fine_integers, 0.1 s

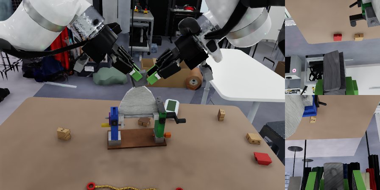R 453 -29 342, -1 71 -71, -100 -1 0, 44. L 454 15 347, 0 -72 -70, 100 1 0, 25. Camera -115 16 593, 87 -3 -49, -1 -100 6
45335,-2947,34219,-17703,17550,7326,4399,45436,1469,34674,17425,17586,-7373,2475

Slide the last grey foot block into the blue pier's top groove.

45443,-2316,33736,-17676,17479,7371,4424,45448,1479,34672,17419,17593,-7368,0
